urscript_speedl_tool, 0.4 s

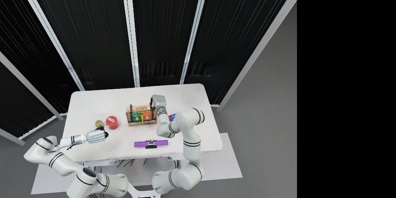R 5 957 578, -62 78 10, -3 -15 99, 11, tips -14 100 104, -31 113 131, -29 87 77, -41 86 60, -60 81 54. L -324 1069 446, 7 85 52, 99 1 -14, 12, tips 14 97 106, 40 109 135, 36 84 80, 49 85 63, 64 81 53. Camera 1233, -1 83 55, 100 1 0

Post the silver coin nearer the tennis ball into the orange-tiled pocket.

speedl(in_tool([0.000, 0.001, -0.001, 0.00, 0.00, 0.00]), a=5) # right
rq_move(216) # right
set_thumb([0.000, 0.000, 0.000]) # right
set_index([0.000, 0.000, 0.000]) # right
set_middle([0.000, 0.000, 0.000]) # right
set_ring([0.000, 0.000, 0.000]) # right
set_little([0.000, 0.000, 0.000]) # right
speedl(in_tool([0.000, 0.000, 0.000, 0.00, 0.00, 0.00]), a=5) # left
rq_move(215) # left
set_thumb([0.000, 0.000, 0.000]) # left
set_index([0.000, 0.000, 0.000]) # left
set_middle([0.000, 0.000, 0.000]) # left
set_ring([0.000, 0.000, 0.000]) # left
set_little([0.000, 0.000, 0.000]) # left
